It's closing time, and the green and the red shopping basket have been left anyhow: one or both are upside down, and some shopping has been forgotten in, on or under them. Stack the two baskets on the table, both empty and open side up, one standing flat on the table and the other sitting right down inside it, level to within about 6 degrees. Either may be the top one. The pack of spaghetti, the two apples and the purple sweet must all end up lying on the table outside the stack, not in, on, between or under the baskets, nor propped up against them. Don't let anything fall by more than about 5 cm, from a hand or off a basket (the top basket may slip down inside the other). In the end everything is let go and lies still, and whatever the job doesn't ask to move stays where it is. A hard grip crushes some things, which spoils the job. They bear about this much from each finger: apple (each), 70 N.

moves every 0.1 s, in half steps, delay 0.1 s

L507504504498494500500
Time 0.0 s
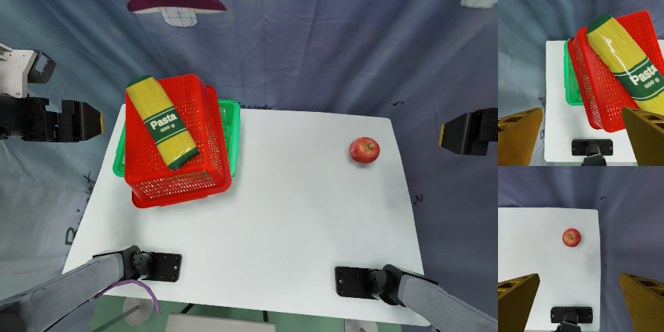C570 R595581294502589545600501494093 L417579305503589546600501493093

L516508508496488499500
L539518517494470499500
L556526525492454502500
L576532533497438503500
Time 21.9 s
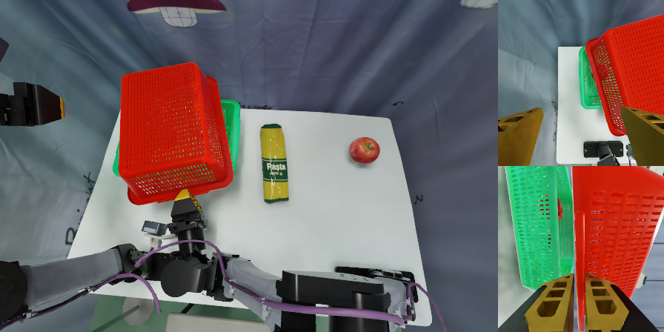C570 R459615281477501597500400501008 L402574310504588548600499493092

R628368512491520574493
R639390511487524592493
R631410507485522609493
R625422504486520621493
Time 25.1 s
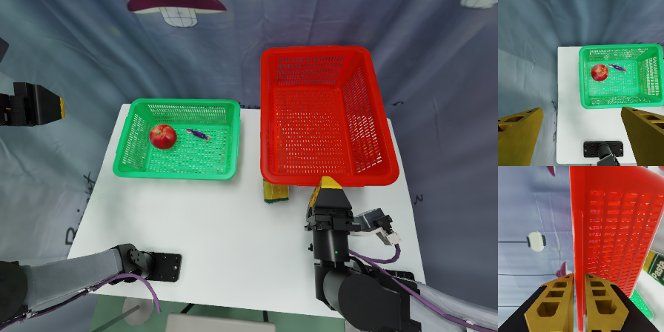C570 R535593281506500600502600500008 L402574310504588548600499493092

hold
hold
hold
hold
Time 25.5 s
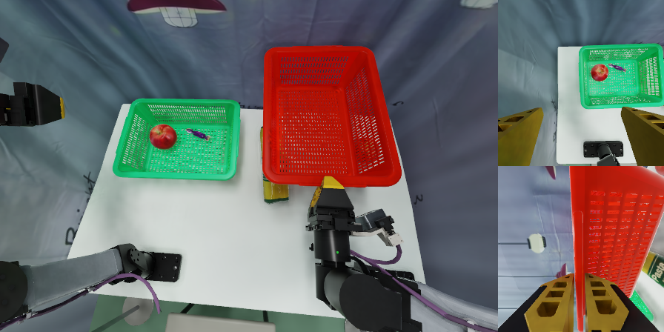C570 R535593281507500600501600500008 L402574310504588548600499493092

hold
L505514505497506503500
L513526511493514506500
L529560526487532514500
L543584541483550523500
L557614554479566532500
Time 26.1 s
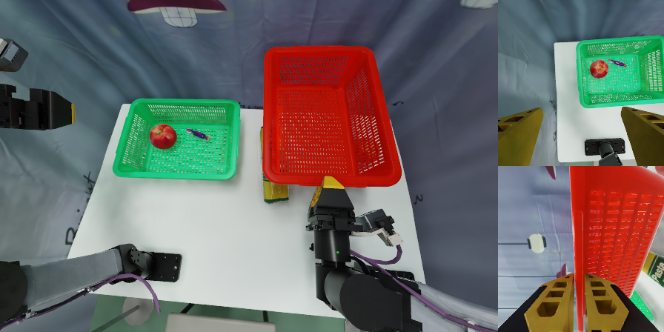C570 R535593281507500600501600500008 L405581311506591542599500486092

L558628562481576540500
L559634564487582547500
L557632566493584549500
L555626565498584552500
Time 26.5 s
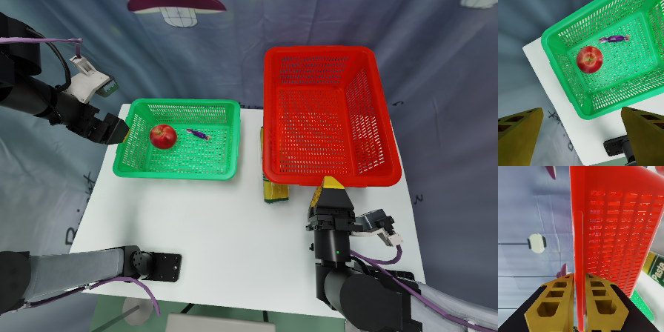C570 R535593281507500600501600500008 L415600317506596526588507454092

L553624565502582551500
L543602557507570544500
L533582550507556537500
L516542539511538526500
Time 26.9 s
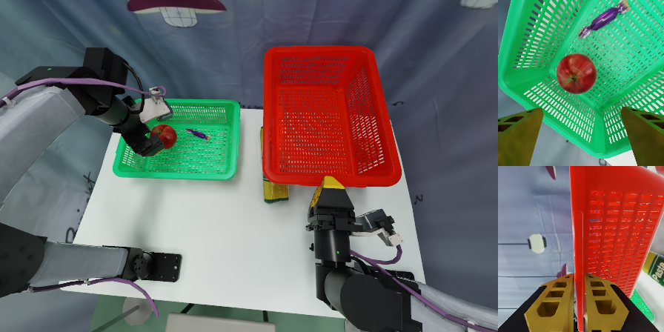C570 R535593281507500600501600500008 L427625323494598520556520420092

L507516529509524518500
L500502518507514511500
L500500510504510507500
L503502505499508506500
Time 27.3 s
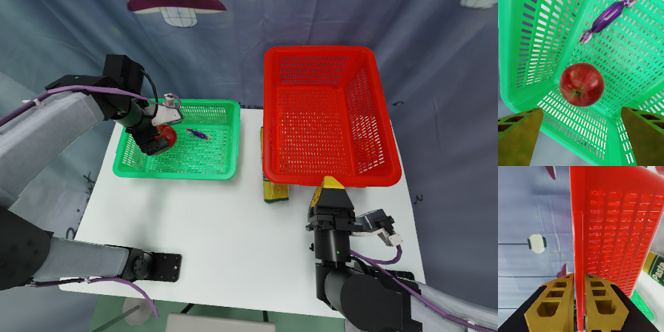C570 R535593281507500600501600500008 L428629327489596525546527415092

L502504501499506504500
L504502499497506505500
L504502499499506504500
hold
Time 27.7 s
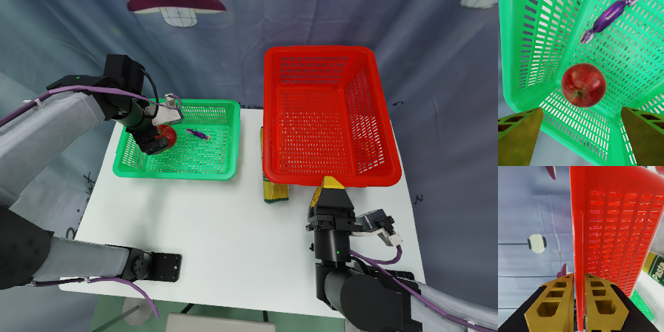C570 R535593281507500600501600500008 L428629328488596526544528415092

hold
hold
hold
L500510502
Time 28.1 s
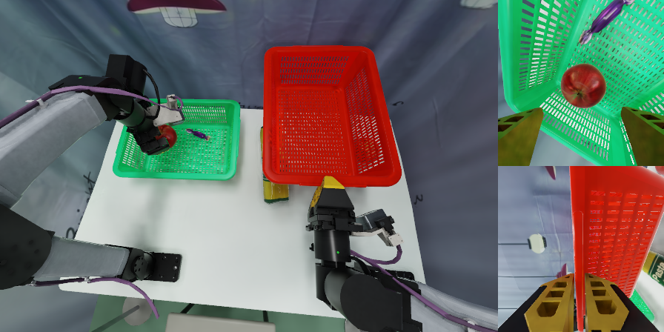C570 R535593281507500600501600500008 L428629328488596526542529414092

L500522502
L498546509
L497564513
L495572522
L492570527
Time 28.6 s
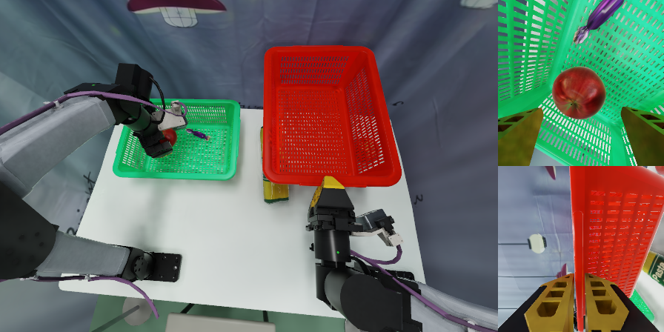C570 R535593281507500600501600500008 L428637328487596523541527413092

L491550529506498499500
L491536523506498499500
L493522514
L494512508
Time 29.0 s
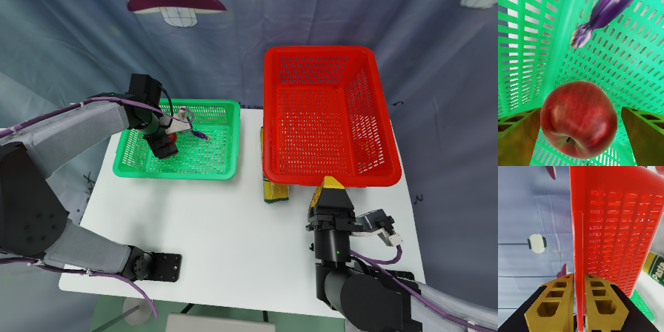C570 R535593281507500600501600500008 L428645331486596525540528413092

L493504506503496495480
L495502503501496496480
L494504499499496496488
L495504495499498496491
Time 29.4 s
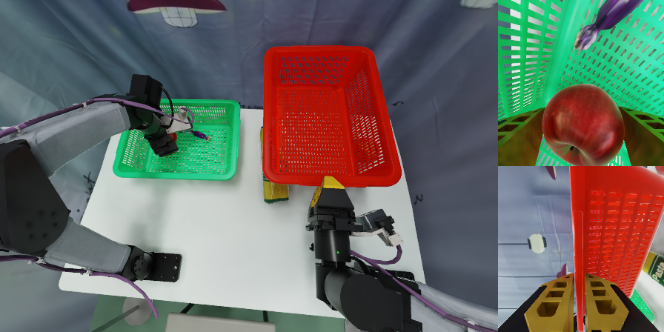C570 R535593281507500600501600500008 L428646332486595526540530413082

L495504497499498496491
L495504495497498497491
L495496495
L495488495
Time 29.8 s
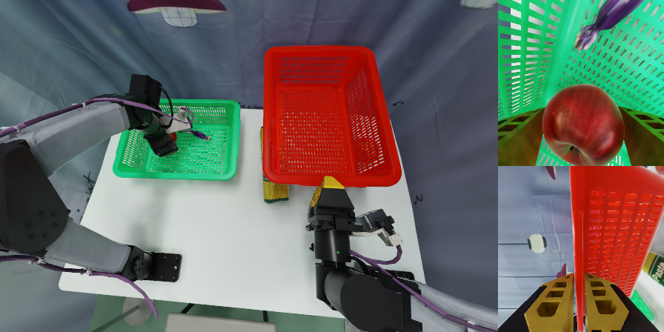C570 R535593281507500600501600500008 L428646332487596526541529413082

L494458493
L494428493
L496386491
L501346496506500499490
L504326499512500497490
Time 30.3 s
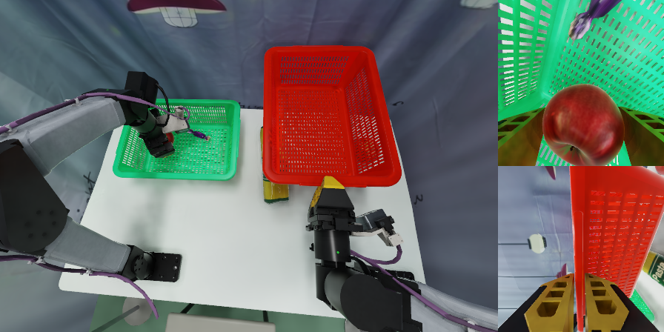C570 R535593281507500600501600500008 L426642330486597520542524412082

L504320493514500497490
L502358485510500498490
L503396479
L503432479
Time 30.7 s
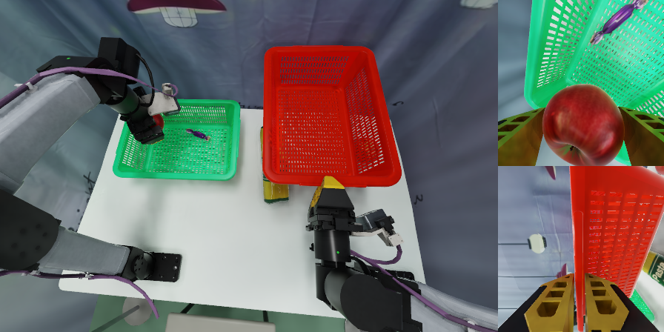C570 R535593281507500600501600500008 L426623332487596524542527413082

L502444485
L503442497510500498490
L505442503514500497490
L506442507516500498490
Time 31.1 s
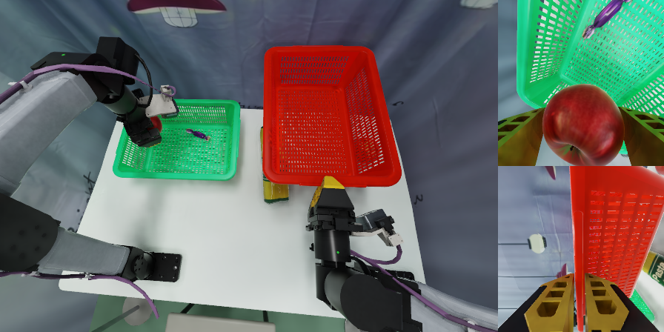C570 R535593281507500600501600500008 L426622329486597519542523412082

L506442507516500498490
L506446507514500499490
L503460503512500497490
L502482501
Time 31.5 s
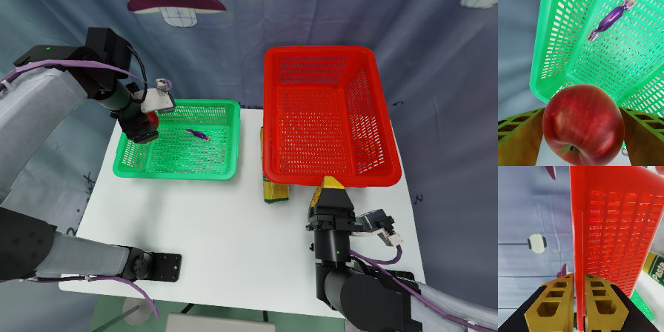C570 R535593281507500600501600500008 L426616329487596525542528414082

hold
L502510500
L500510502
L500510502
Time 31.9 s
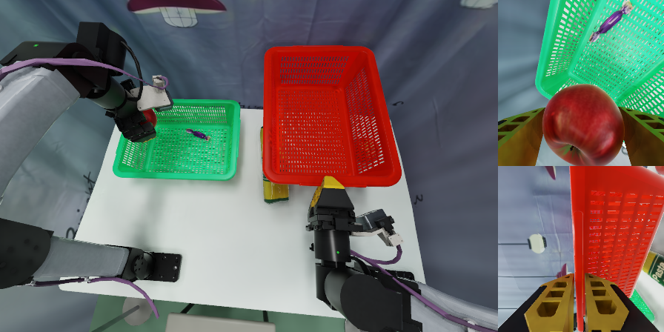C570 R535593281507500600501600500008 L426614329488596526542529414082

L500510502
L500510502
L500508502
L500508502
L500508502
L500508500
L514504497499494496490
L527500491500488490490
L560488475500472475490
L590478457501458463490
L619468430496442450490
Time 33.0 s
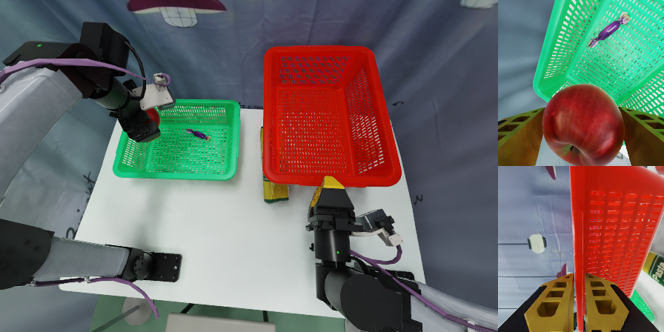C570 R535593281507500600501600500008 L431614328491596526549527417082

L631456406490430441490
L625456381479420441490
L617464364465414443490
L600482346451408452490
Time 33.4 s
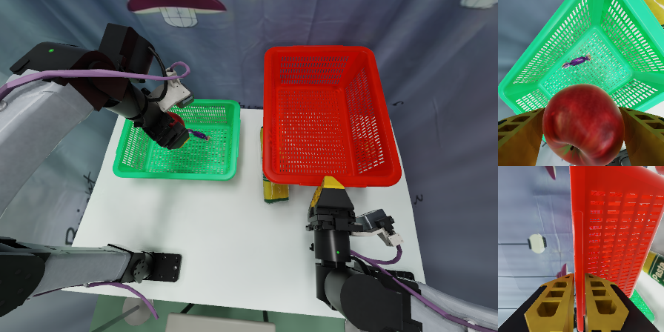C570 R535593281507500600501600500008 L451609318509597523575508435082

L588494336439404459490
L565508330430400476490
L549516329427396487490
L524532336428392507490
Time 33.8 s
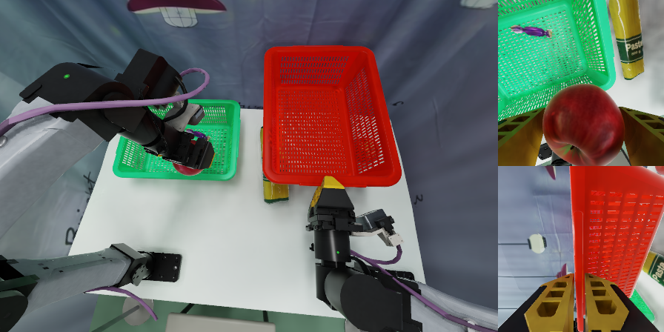C570 R535593281507500600501600500008 L465610296521598505594481472082

L503542345432388525490
L479554363443388543490
L462564378454388557490
L444568396469390567490
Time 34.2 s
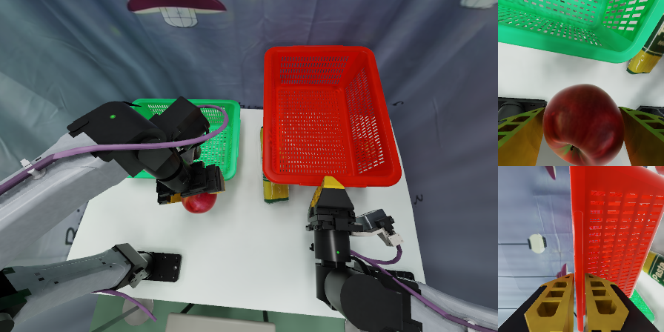C570 R535593281507500600501600500008 L468619276514598484596491525082

L431570412484394576490
L429572437497410573490
L436574456504426565490
L451574475506450548490
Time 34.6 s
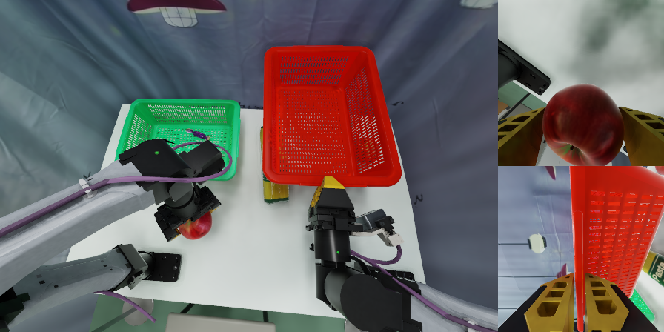C570 R535593281507500600501600500008 L461631262493596474573522564082

L463576484504468534490
L473564490504482524490
L477552491502492518490
L479532491499496515490
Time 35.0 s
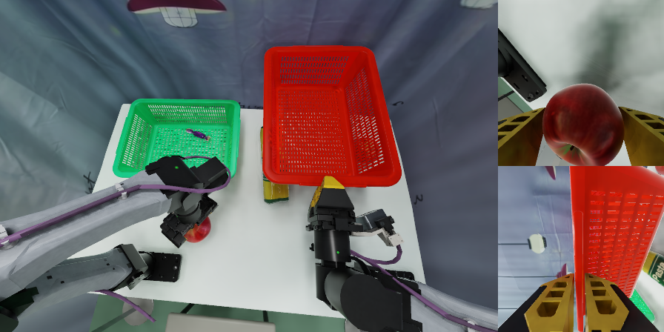C570 R535593281507500600501600500008 L458643261486596475558528576082

L476520487498498515490
L473510484496500516509
L469506481494500516500
L468504479492500518500
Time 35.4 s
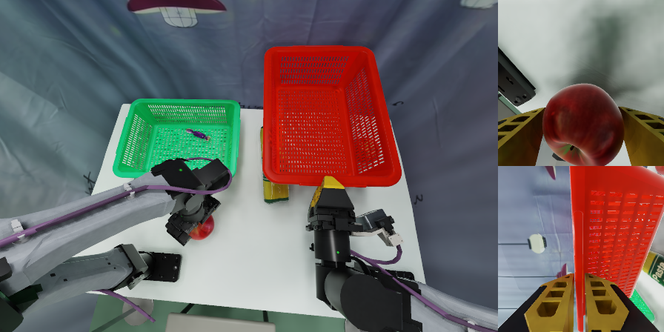C570 R535593281507500600501600500008 L460646262488597477557525578082

L466502478492500518500
L466502478492500518500
L471500482494502516514
L479498489497502511508
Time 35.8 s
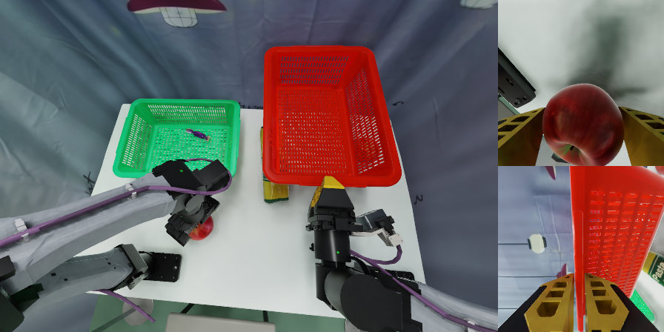C570 R535593281507500600501600500008 L459646262486596477556527578084

L486498495498502509507
L494498499501500504500
L494498499
L496498499
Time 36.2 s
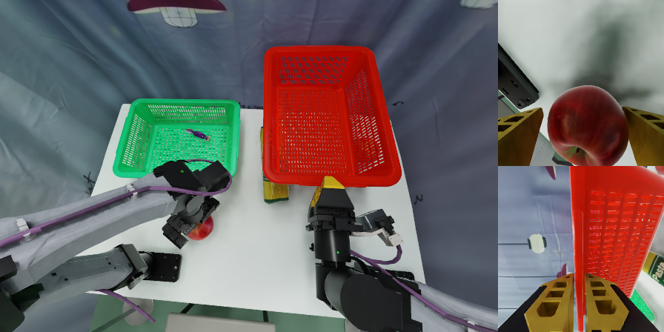C570 R535593281507500600501600500008 L458646262485596477556528578092

L496498499
L496498499
L496498499
L496498499
L496498499
L495498497
L495498497
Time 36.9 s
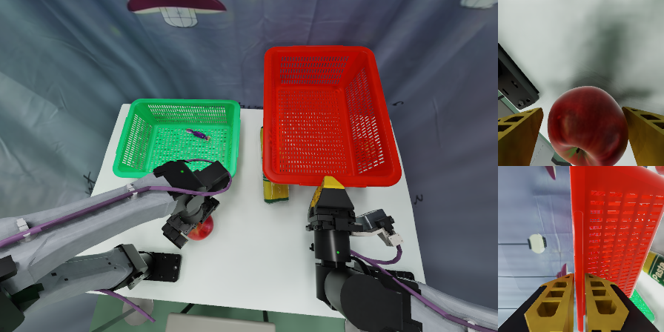C570 R535593281507500600501600500008 L457646262484596477556528578092

L498500499
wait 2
L500496500
L501492504
L507472511
L512452516
L520424530501508498500
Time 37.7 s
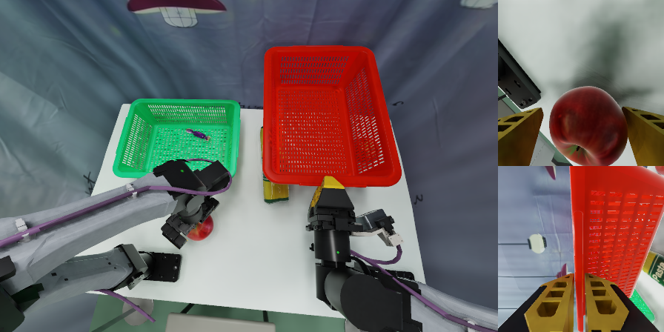C570 R535593281507500600501600500008 L458645262483596477556529578092

L520408538502516493500
L517400560511540487500
L512400573516560482500
L503408604529574485490
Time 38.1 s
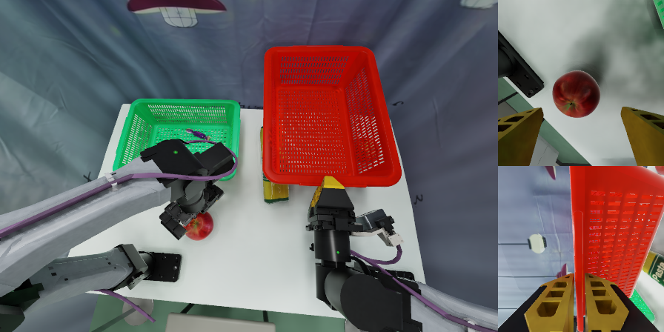C570 R535593281507500600501600500008 L462632269485597482564523573092

L500416628539584484490
L497438655550572494483
L495456674556556501488
L496482694561526506482
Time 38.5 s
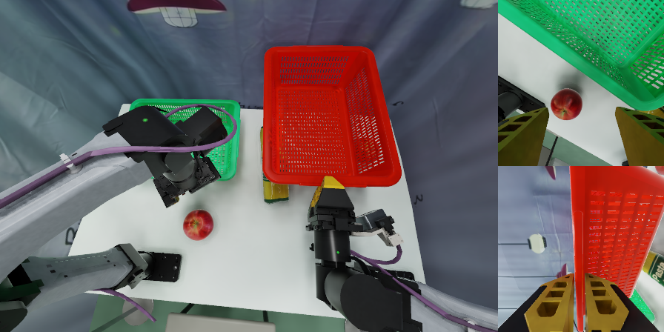C570 R535593281507500600501600500008 L462621283488599499583511554078

L498504709563500505488
L497532707562468501482
L498546700563446495487
L504550674557434488486
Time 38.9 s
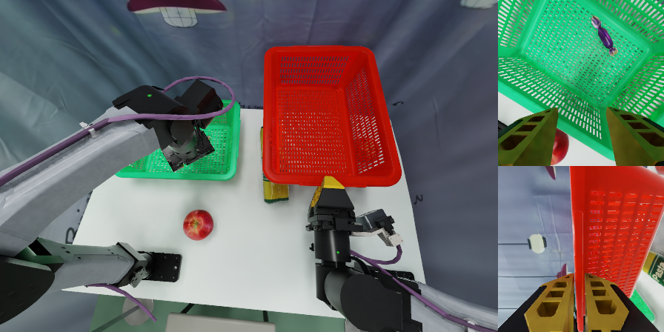C570 R535593281507500600501600500008 L457625308479596520583506555052

L508548650553430483492
L514526616547446480495
L514508591541460482500
L513490571534476486500
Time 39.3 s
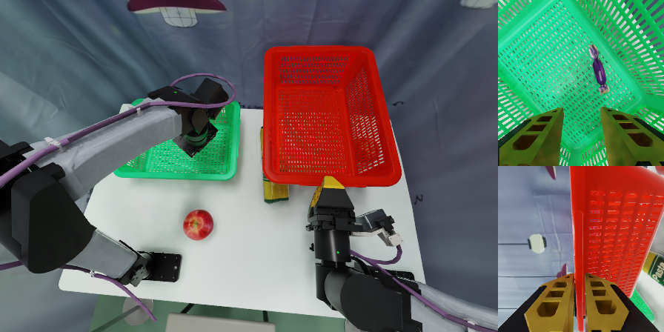C570 R535593281507500600501600500008 L456636322473593526564497577041

L511484561528484487500
L509486553522490490500
L509486551520492491500
L508486550521494493500
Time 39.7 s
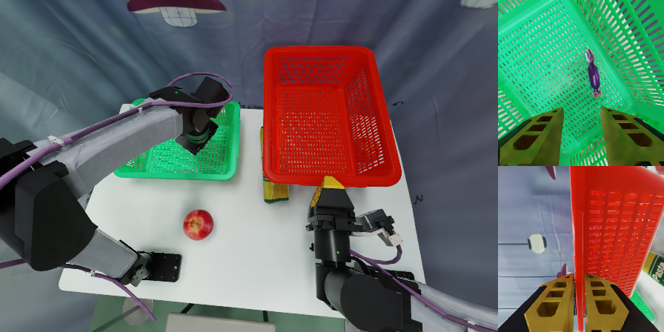C570 R535593281507500600501600500008 L457636324474592529559491580041

L508486550519496493500
L508488541517496494500
L508490531513498495500
L507496519507500496500
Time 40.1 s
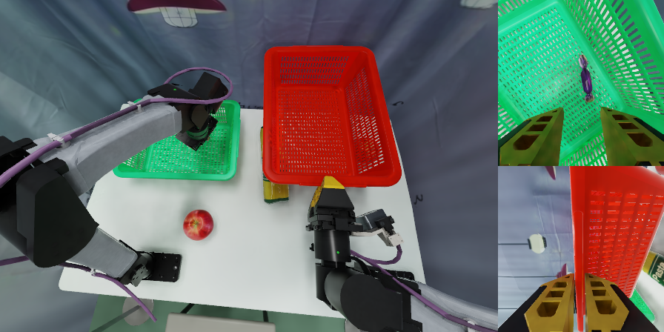C570 R535593281507500600501600500008 L457635328474591534557486581041

L504498509
L503500503
hold
hold
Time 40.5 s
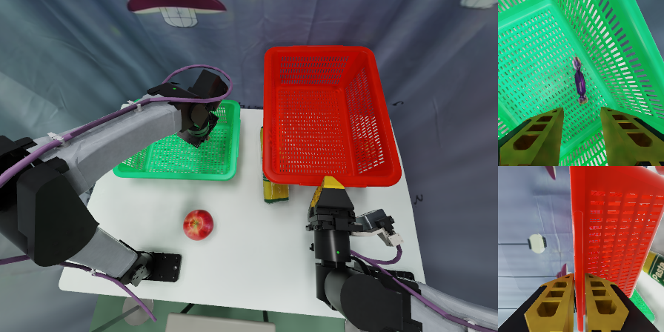C570 R535593281507500600501600500008 L458635330476590536556483581041

hold
L496510501
L493520506
L485544516500504500500
L480564519498506500500
L476582520496508501500
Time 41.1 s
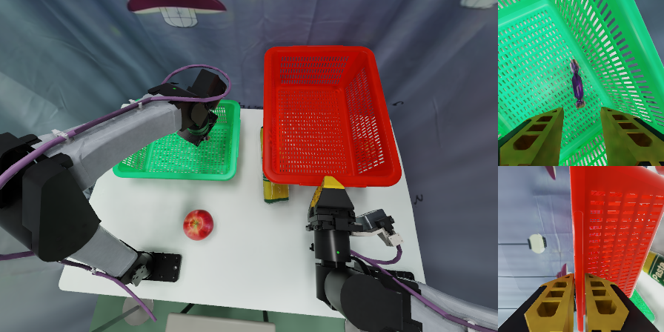C570 R535593281507500600501600500008 L457637333476590537555481581041

L478588518494508501500
L487576514496508501500
L494560510498508499500
L500540502498508499500
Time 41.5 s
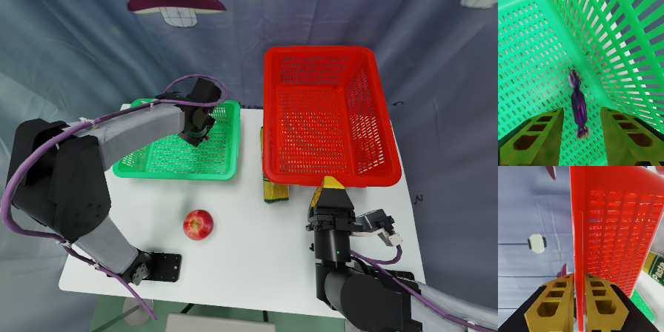C570 R535593281507500600501600500008 L453648337474589537556483581041

L501528496498508499500
L499522488496508499471
L498522484494506499471
L498520482492506500485
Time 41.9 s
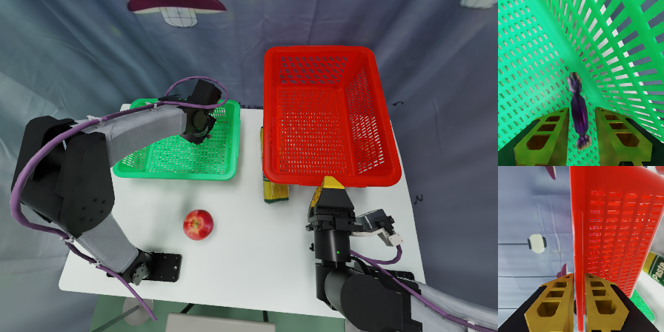C570 R535593281507500600501600500008 L453650340475589539556480580022

L498520482492506500495
L498520482492506500495
L498518482492504500495
L501512477491504498505
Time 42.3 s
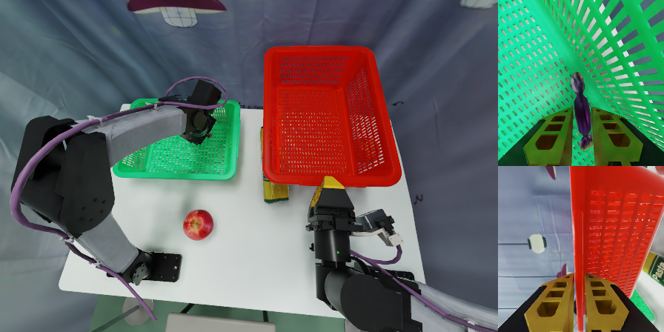C570 R535593281507500600501600500008 L453650340475588540557481580018

L502504475491502498500
L502476467491502498500
L504446456491502498500
L501404446493502498500
L498364441
L500350449
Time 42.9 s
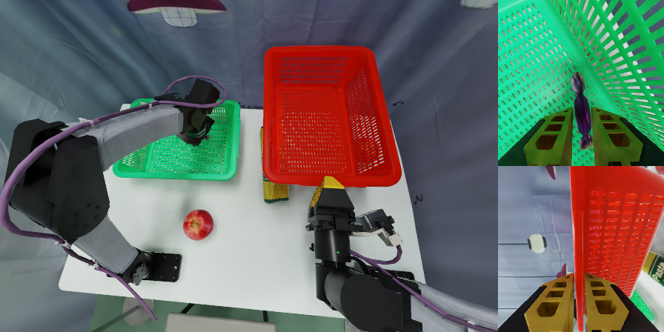C570 R535593281507500600501600500008 L451645336474590536558484580018

L506356455
L505396464
L504434466
L505460470
